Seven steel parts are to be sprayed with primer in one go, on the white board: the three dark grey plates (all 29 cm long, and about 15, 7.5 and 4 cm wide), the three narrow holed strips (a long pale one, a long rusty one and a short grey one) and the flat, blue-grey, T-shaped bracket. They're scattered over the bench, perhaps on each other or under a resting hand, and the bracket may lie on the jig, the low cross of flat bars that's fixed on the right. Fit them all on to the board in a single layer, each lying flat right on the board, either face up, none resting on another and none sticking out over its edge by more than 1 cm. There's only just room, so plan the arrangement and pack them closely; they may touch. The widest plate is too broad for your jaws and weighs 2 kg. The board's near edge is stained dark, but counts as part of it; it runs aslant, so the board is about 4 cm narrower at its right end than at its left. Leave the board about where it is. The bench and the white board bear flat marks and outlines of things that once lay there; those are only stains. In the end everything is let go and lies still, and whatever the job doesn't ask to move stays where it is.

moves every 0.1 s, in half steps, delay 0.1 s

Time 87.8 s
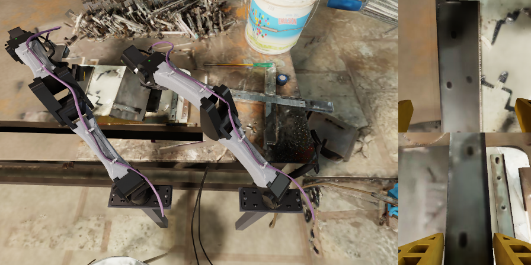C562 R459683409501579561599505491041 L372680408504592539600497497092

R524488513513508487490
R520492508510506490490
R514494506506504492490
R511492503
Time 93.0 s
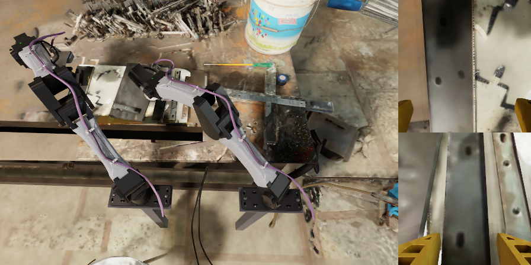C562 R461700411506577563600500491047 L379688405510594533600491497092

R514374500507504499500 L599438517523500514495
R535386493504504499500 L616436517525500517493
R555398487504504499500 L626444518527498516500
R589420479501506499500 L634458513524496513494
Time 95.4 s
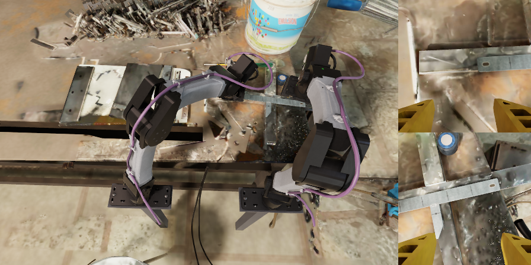C562 R590667381518586547593501463056 L534680394515580558598496479049

R637452473494490500500 L636482506520486503500
R627468472493490501500 L622484506517486503495
R615476473492490503500 L607486503516486504500
R589478476493490504500 L581490504514486506500
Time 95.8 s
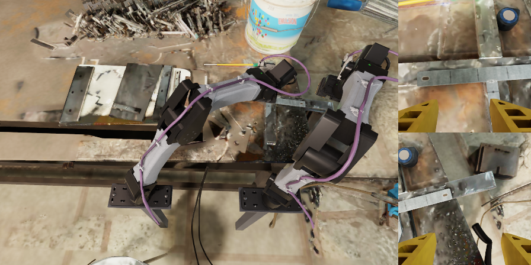C562 R615662375520587545592500461056 L560679393518577561598495479043

R574476483494490503500 L562492506516486507500
R545480489496492504500 L534496506513488510500
R530484493497494503500 L518496507511488508500
R511488497497494503500 L497496508510488510500
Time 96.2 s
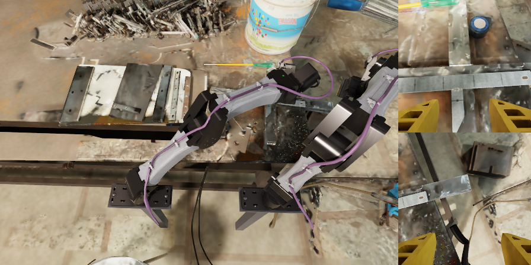C562 R626659373518588544593499462056 L571678392517575564598495480043

R503490497 L487496510508488508500
R500490500 L486496509510490507500
R500490500 L489494508511492506500
R501490501 L492494511510492504500
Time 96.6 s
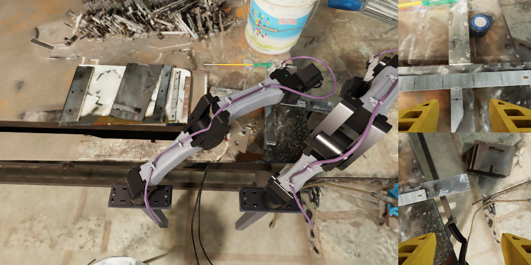C562 R626659373517588544593499464056 L571678392515576563598496481043

R501490501 L492496511510492504500
R501492501 L493496510510492504500
L496496507508494503500
L499496504504498501500
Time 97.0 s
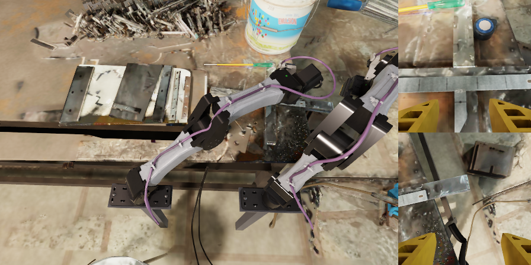C562 R626658373517588544593500464056 L570678393512574567599499484043

L501496501
hold
hold
hold
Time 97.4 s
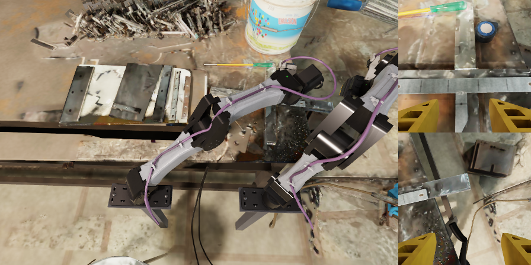C562 R626658373516589543593500464056 L570677393511573567599499484043

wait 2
L500512500497500500495
L500522500497500500495
L497548500492500500493
L497576500487500501495
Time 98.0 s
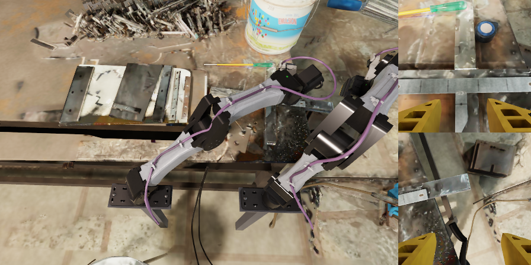C562 R626658373516589543593500464056 L569679393511573567599500484036

L497594500483500500494
L506596500483500497500
L506588503486500494500
L506580506487500493500
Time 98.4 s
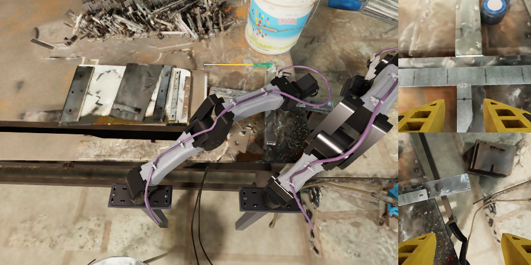C562 R626658373516589543593500464056 L569691392507578563599503484031

L503566506490500493500
L504554504492500492500
L503548500492500494500
L500548497490500496500
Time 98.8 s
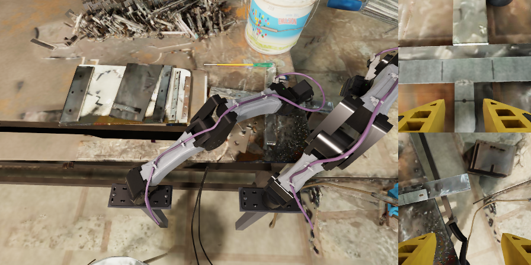C562 R626658373516589543593500464056 L568699392507579561599504484031

L499542499490500496500
L497538497490502496500
L499530499492502497500
L497528497492500497500
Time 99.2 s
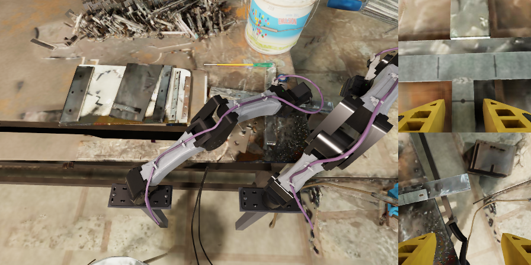C562 R626658373516589543593500464056 L569701392507579560599503484031

L494528497490500499500
L494528497490502499500
L494528497490502499500
L494528497490502499500
L493528496490502499500
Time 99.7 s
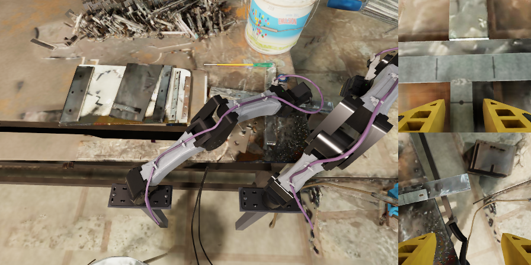C562 R626658373516589543593500464056 L569701392508580560599502484031

L492528494492502500500
L490526493492502503500
L487526493490500504500
L487526493490500504500
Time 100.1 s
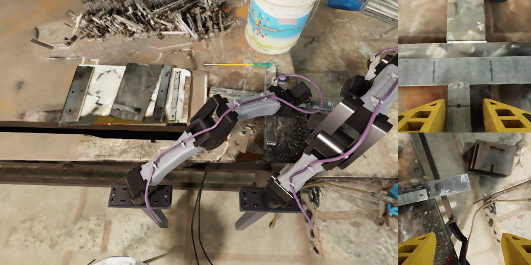C562 R626658373516589543593500464056 L569701393509579561599500484031

L487526493490500504500
L486526492492502506469
L486526492492502506469
L487526490492502506481
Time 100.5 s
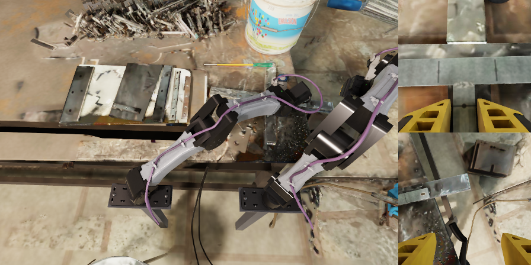C562 R626658373516589543593500464056 L569701393510579561599500484020

L487526490490502507480
L487526490490502507480
L489514494493500504490
L492502497496500501490
L497472506501498496490
L503440514508496492490
L504412516511496489490
L506384517513496487490
L499368507507498490490
L493354499504498493490
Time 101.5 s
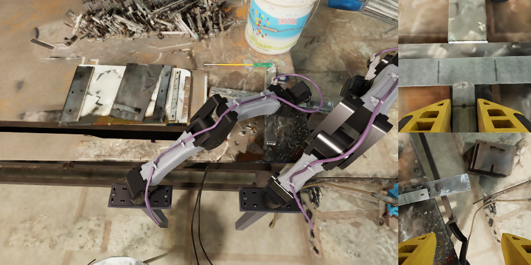C562 R626658373516589543593500464056 L569699392509580559599501484020

L492362494504498493490
L489380492504498496490
L490406493504498496490
L494420497508498494490
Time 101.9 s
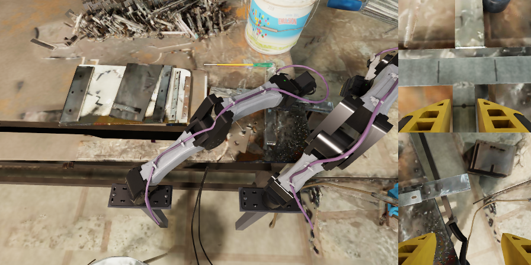C562 R626658373516589543593500464056 L567689390507583556599502483020

L501428504511498492490
L506430508513498490490
L507430510513498487490
L508428511513498487490
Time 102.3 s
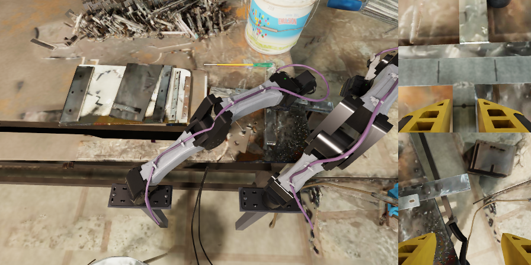C562 R626658373516589543593500464056 L566689390506584555599504483020

L510430510514498486490
L510430510513498487490
L507436510514498489490
L506442511513496490490
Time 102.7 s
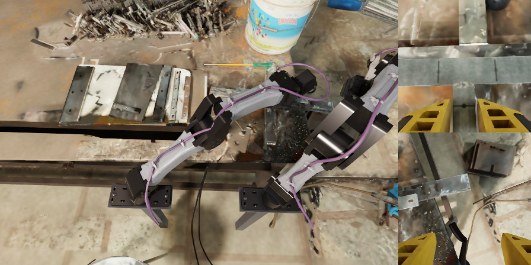C562 R626658373516589544593500464056 L567687390508583556599502483020

L503456508510496493490
L501476507507498496490
hold
L497510500
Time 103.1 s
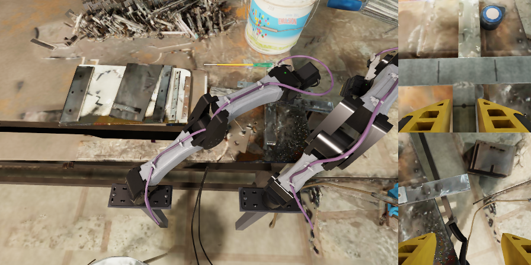C562 R626658373517588544593500464056 L567679392511579560599498485020

L500518500
L500520500
L501516499
L501516499
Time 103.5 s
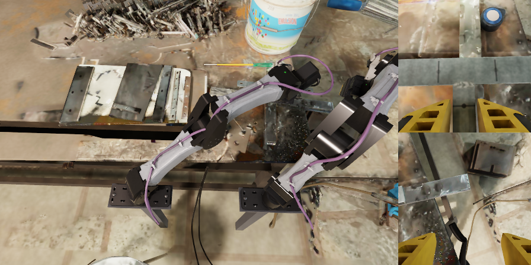C562 R626658373517588544593500464056 L567679392510579560599499485020

L501512499
L501508501
L501506501
L503506500
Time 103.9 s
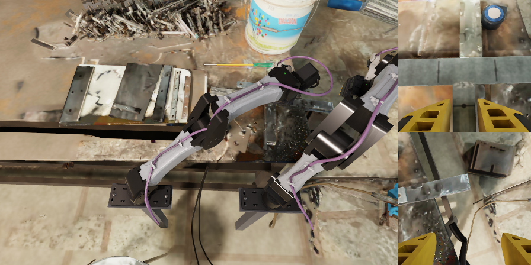C562 R626658373517588544593500464056 L567680392510579560599499485020

L501506499
L501506499
L500506500
L492506500499498501490
L483506503499494501490
L460504503499488501490
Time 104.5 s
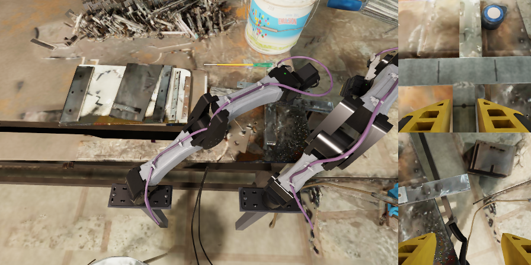C562 R626658373517588544593500464056 L566682391509580559599500485020

L442490504500482497490
L414474513504474493490
L395454526508466489490
L376448534511456486490
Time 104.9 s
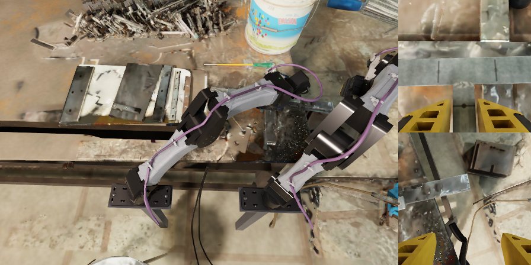C562 R626658373517588544593500464056 L554687390500583556600505493020

L364454537513452487490
L353468531511448492490
L347478526508448494490
L346484524507448496490
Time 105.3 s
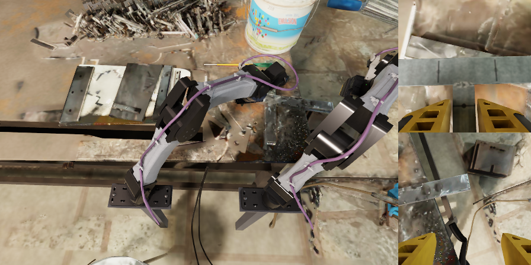C562 R626658373517588544593500464056 L532683394489581557599501517020

L346484521507450496490
L343484521506450497490
L343484519507450499490
L343486516506450500490
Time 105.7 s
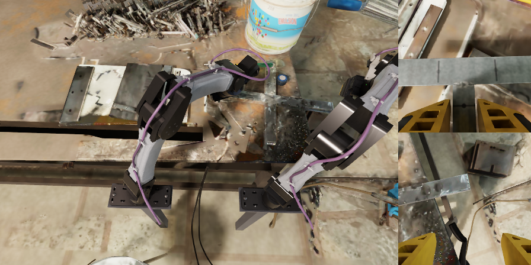C562 R626658373517588544593500464056 L507683398477581554591499541020

L342490511504452501490
L340492510503452503490
L339494509503452503490
L340494507501452504490
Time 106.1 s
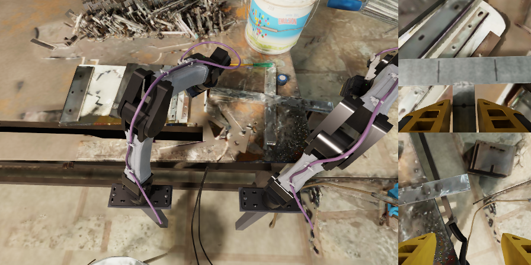C562 R626658373517588544593500464056 L483683401465581547578498562020

L342494506501454504490
L343494504500454506490
L343496502500454506490
L343496502499454504490
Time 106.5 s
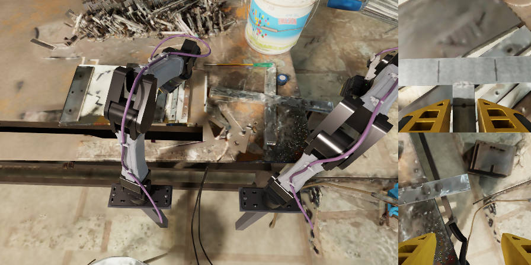C562 R626658373517588544593500464056 L458683405454581537560497580020

L344498500497454506490
L346500502496456504490
L349500507496456504490
L352504513493456504490
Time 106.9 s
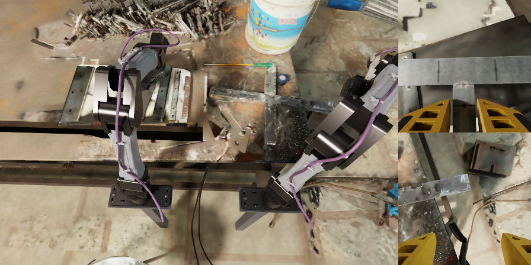C562 R626658373517588544593500464056 L432681406447580527538494592020

L353516509489456503490
L364524497484460501490
L376528489482462501490
L400524485482468501490
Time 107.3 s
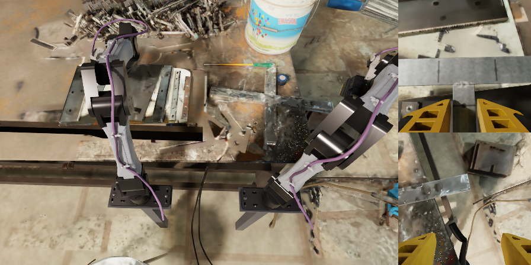C562 R626658373517588544593500464056 L409681410442579517516491598020

L418524486482474501490
L445522482480480500490
L462522482482486499490
L479524479482490499490
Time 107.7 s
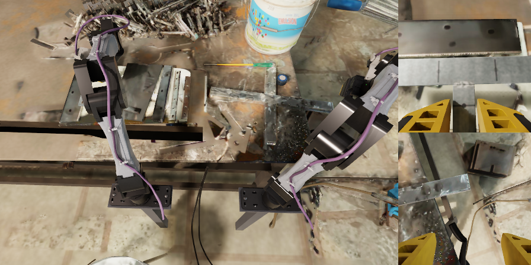C562 R626658373517588544593500464056 L398681412440579511506491599020

L490524476482494499490
L494524477482494499490
L496524479482496499490
L496524479482496499490
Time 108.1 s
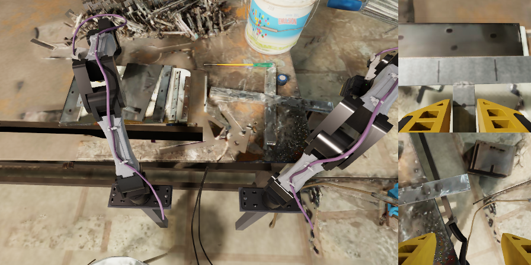C562 R626658373517588544593500464056 L397681412440579510505491600020

L496524479482496499490
L496522479483496500490
L496514482487496501490
L497504486492498500490
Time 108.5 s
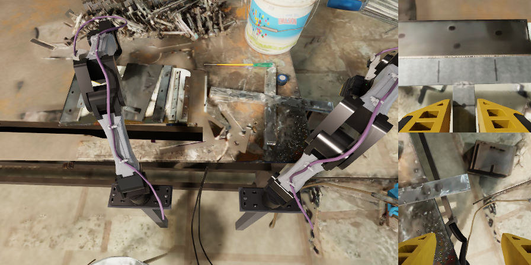C562 R626658373517588544593500464056 L397684410440580504503497600020

L499498493
L499496499
hold
hold
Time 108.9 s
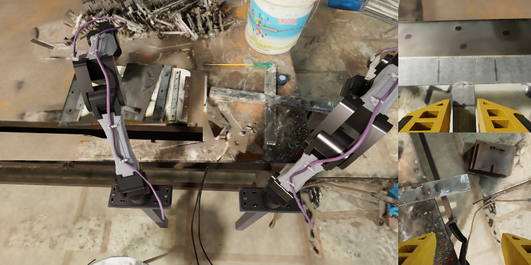C562 R626658373517588544593500464056 L396684409440580503503499600020

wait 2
L499508501
L499516501
L497540503
L496564501
L494586503
L494600503499500499490
L494592506
L496576507
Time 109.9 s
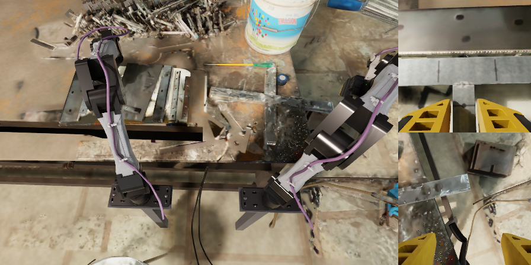C562 R626658373517588544593500464056 L395696409441581500502502600020

L499560507
L501550504
L503542503501502499490
L504538499
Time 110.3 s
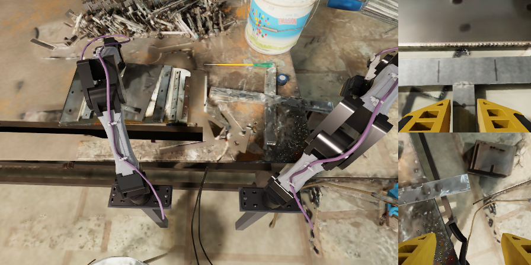C562 R626658373517588544593500464056 L395701409440580501502500600020

L504532499
L504524499
L506522497
L506524497
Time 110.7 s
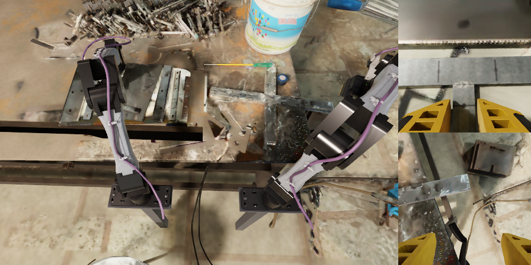C562 R626658373517588544593500464056 L395702409440580501502500600020

L504524496
L504524496
L504520496
L507518496
L510518496499502493490
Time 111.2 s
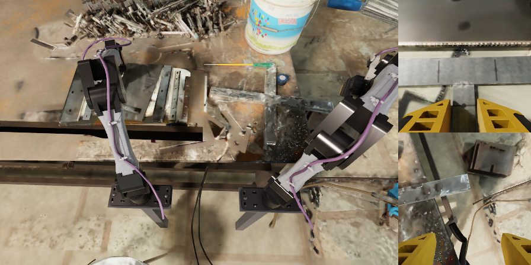C562 R626658373517588544593500464056 L394703409438579501501500600020

L511516497499502493490
L511516497499502490490
L513516499499502490490
L513516499499502490490
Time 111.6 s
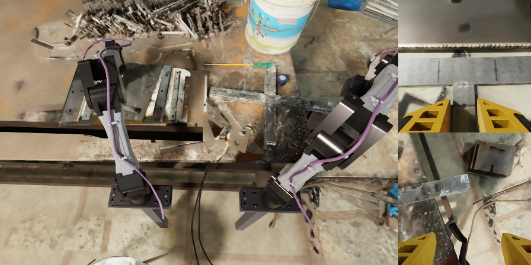C562 R626658373517588544593500464056 L394703409438578501502500600020

L511514497499502490524
L511514497497500492524
L511514497497500492521
L511514486492500492500
L511514486492500492500
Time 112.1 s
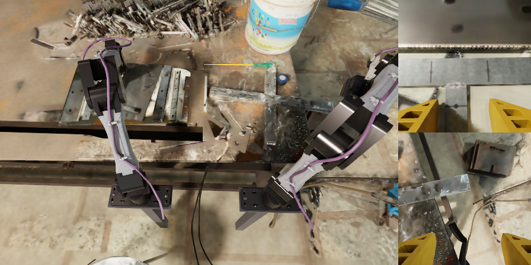C562 R626658373517588544593500464056 L394703411438578504502496600043

L511514486492500492500
L511514486492500492500
L513488496497502494500
L513462507503502497500
L511436506
L510412504
L507388501
L504364501
